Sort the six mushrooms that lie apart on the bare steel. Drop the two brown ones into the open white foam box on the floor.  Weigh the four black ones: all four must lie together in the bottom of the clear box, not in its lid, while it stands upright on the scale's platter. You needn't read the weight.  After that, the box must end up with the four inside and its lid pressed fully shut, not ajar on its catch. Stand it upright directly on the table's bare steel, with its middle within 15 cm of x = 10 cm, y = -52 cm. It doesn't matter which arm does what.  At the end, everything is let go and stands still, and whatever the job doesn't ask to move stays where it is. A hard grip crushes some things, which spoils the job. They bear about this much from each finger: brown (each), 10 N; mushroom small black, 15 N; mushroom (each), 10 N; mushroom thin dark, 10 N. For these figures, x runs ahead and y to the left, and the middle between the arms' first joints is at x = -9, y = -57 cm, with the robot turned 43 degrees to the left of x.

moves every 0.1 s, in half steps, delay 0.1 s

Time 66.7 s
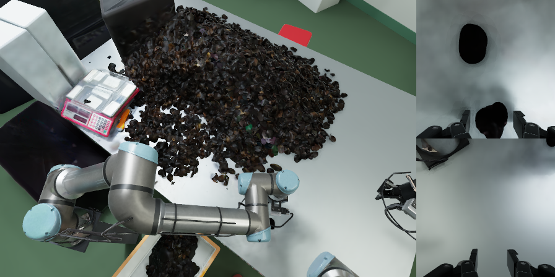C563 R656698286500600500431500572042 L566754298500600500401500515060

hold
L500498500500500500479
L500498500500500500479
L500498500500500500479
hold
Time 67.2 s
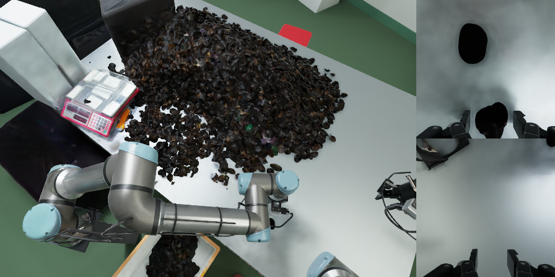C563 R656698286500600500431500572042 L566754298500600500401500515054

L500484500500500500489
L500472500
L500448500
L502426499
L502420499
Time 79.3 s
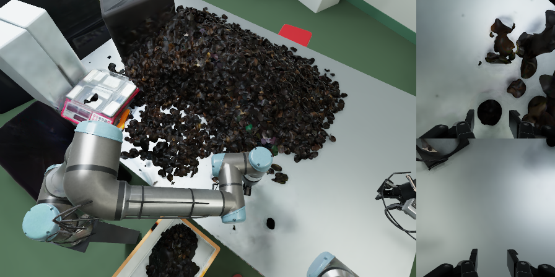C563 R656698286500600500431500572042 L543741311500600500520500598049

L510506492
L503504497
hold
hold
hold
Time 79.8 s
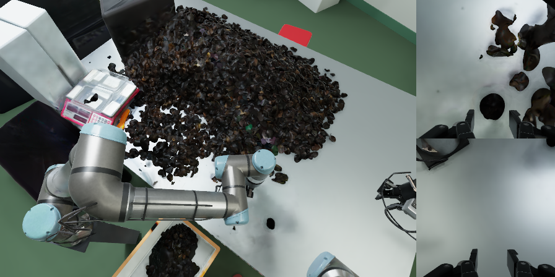C563 R656698286500600500431500572042 L545741310500600500522500597049

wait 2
L499512503500500500509
L497526505500498500509
L496540508500498500509
L496548508500498500509
L496552508
L498552507
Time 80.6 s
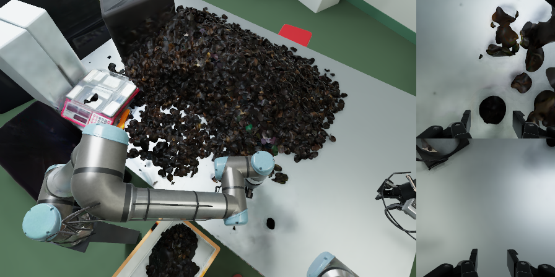C563 R656698286500600500431500572042 L545746310500600500522500598058

L497552505
L499552504
L499538503
L499524503
L499512503
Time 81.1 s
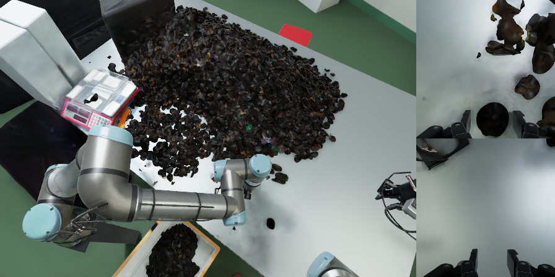C563 R656698286500600500431500572042 L544753311500600500522500598058

L499506503
hold
hold
hold
L499500504500500500479
L499498504500500500479
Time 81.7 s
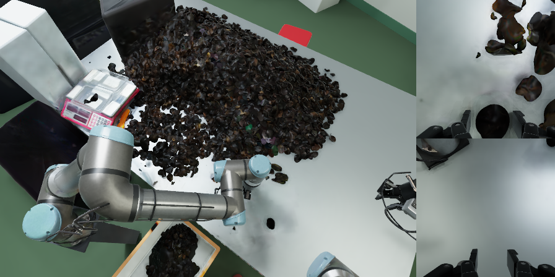C563 R656698286500600500431500572042 L544754311500600500522500598058

L501498504500500500479
hold
L501484502500500500489
L502472499
L502448499
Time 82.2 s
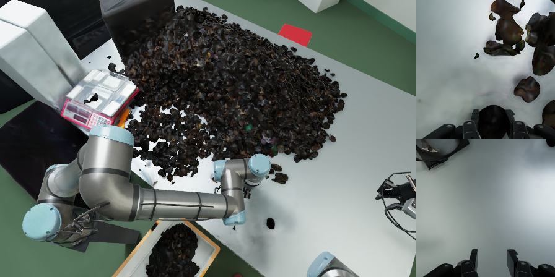C563 R656698286500600500431500572042 L544754312500600500521500598037

L502426499
L502420499
L502420499
L502440499
L502460499
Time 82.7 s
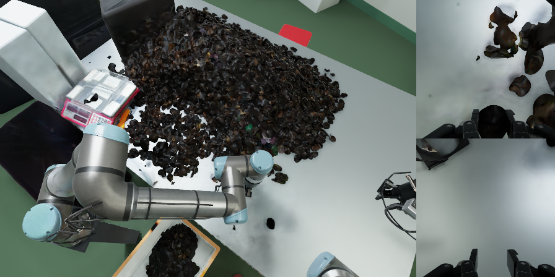C563 R656698286500600500431500572042 L544746312499600500521500598037

L502476499
L502486499
L502490499
L502490499
L502492499
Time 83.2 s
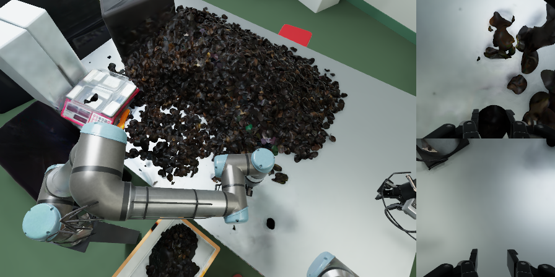C563 R656698286500600500431500572042 L544742312499600500521500598037

L502494499
hold
hold
hold
hold
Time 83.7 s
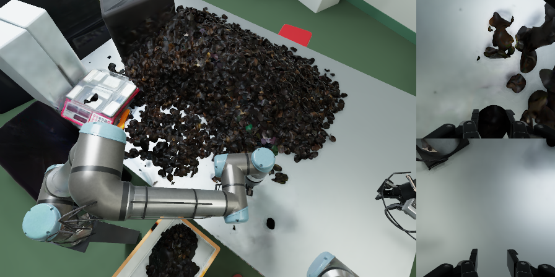C563 R656698286500600500431500572042 L544741312500600500521500598037

hold
L484494507500496500500
L469488514500492500500
L435474532500486500500
L408462547500478500500
L374446564500472500500
L347434579500464500500
L327426588500460500500
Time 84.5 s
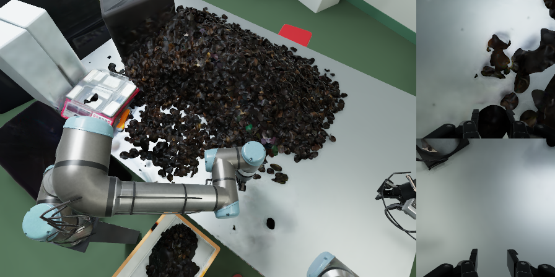C563 R656698286500600500431500572042 L534737317500600500513500599037

L316422594500458500500
L308424596500456500500
L305426597500456500500
L301430601500456500500
L300434601500454500500
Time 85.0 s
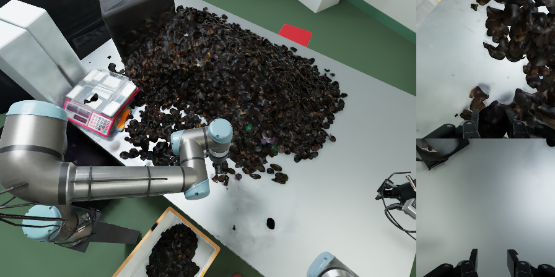C563 R656698286500600500431500572042 L507725331500600500492500600037

L295442601501454502500
L293446601501454502500
L293452601501454502500
L291458602500454500500
L292464604500454500500
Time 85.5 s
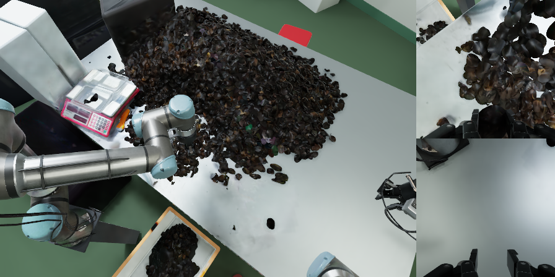C563 R656698286500600500431500572042 L477715346500600500469500595037

L292468604500454500500
L291474602500456500500
L289478602500456500500
L289484602500456500500
L289488602498456501500
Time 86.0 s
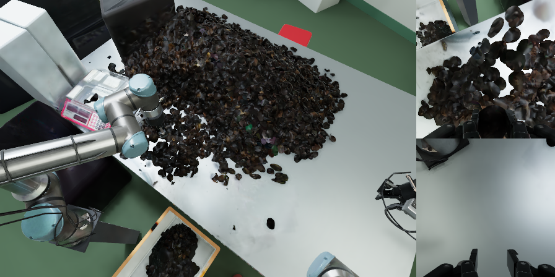C563 R656698286500600500431500572042 L446710362500600500447500585037

L289490602498456501500
L289490602498456501500
L289492602500454500500
L289492602500454500500
L287492603500454500500
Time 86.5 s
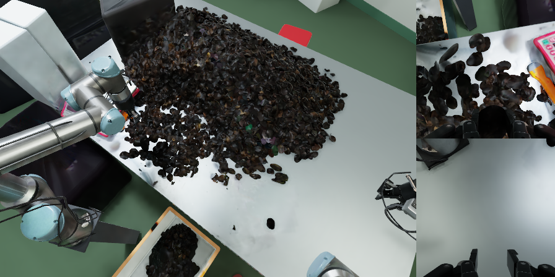C563 R656698286500600500431500572042 L415708379500600500429500571037

L287490603500456500500
L287492603500456500500
L289492602498456501500
L289494602498456501500
L291494602498456501500
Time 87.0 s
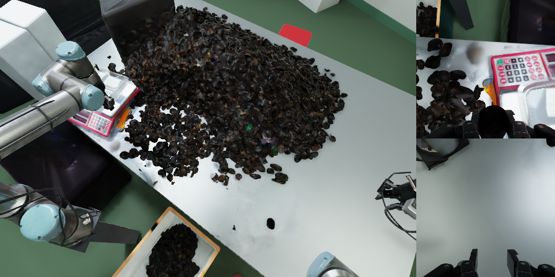C563 R656698286500600500431500572042 L383707394500600500415500552037

L327526584500464500500
L362558566500470500500
L409576542500480500500
L445584526500488500500
L471582514500494500500
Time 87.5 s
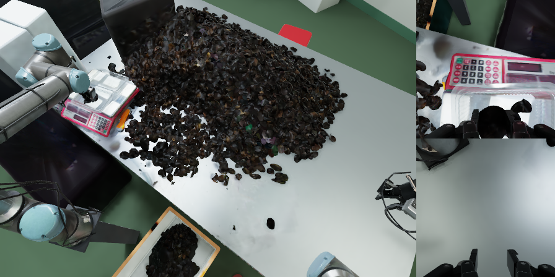C563 R656698286500600500431500572042 L359711406500600500407500537037

L485576505
L492556502
L496536499
L497520499
L497512499
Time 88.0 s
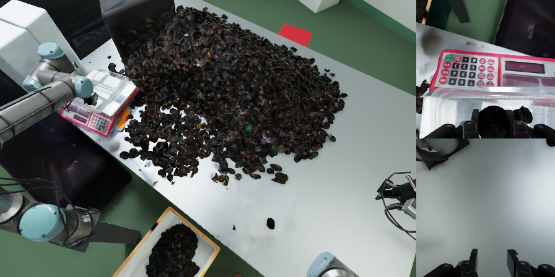C563 R656698286500600500431500572042 L357720408500600500406500535037

L499508498
L499506498
L499506498
L499504498
hold
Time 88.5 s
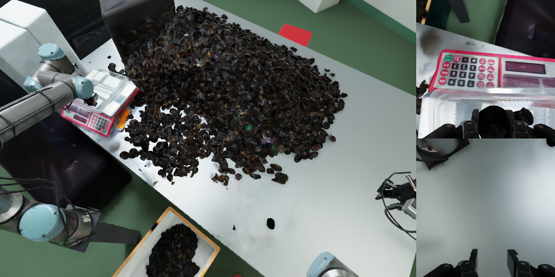C563 R656698286500600500431500572042 L357721407500600500406500535037

hold
hold
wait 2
L499498503500500500511
L499498503500500500511
L501498502500500500511
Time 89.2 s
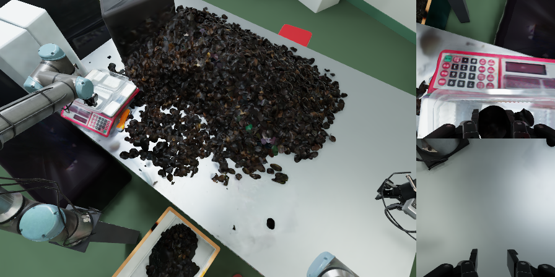C563 R656698286500600500431500572042 L357721407500600500406500535037

L501496502500500500511
L500478500
L500460500
L507424496
L514392491
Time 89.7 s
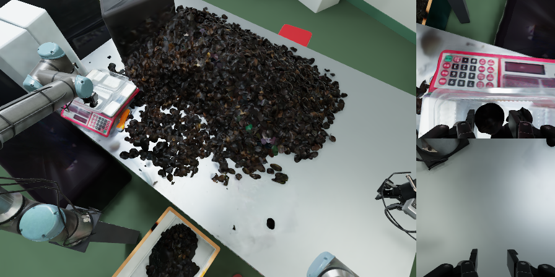C563 R656698286500600500431500572042 L357719408500600500406500535048

L558398464
L602414437
L642448412
L668476395
L680498382
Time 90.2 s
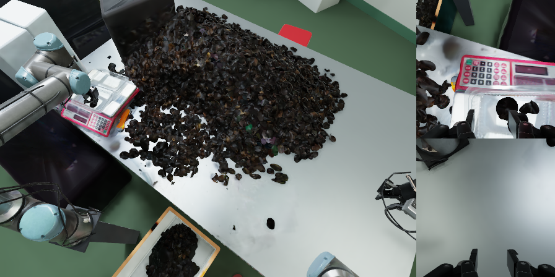C563 R656698286500600500431500572042 L367706402500600500406500535048

L687510378
L691516377
L693520376
L695520375
L694522373
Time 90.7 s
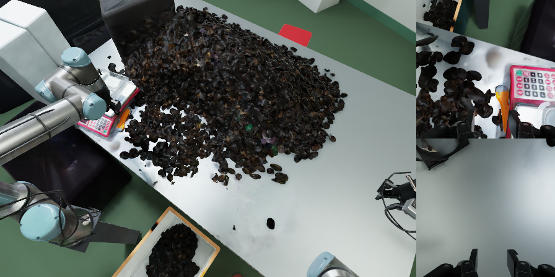C563 R656698286500600500431500572042 L395708384500600500406500535048

L694522373
L694522373
L694520373
L694520373
L694522373
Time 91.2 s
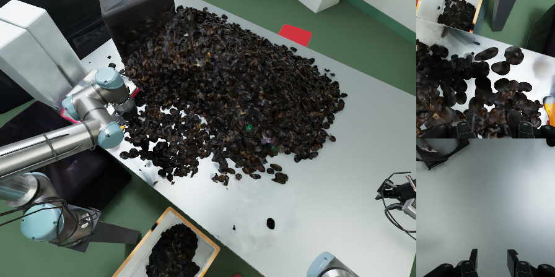C563 R656698286500600500431500572042 L425711366500600500406500535048

L694524373
L695522375
L697522375
L697524375
L697526375
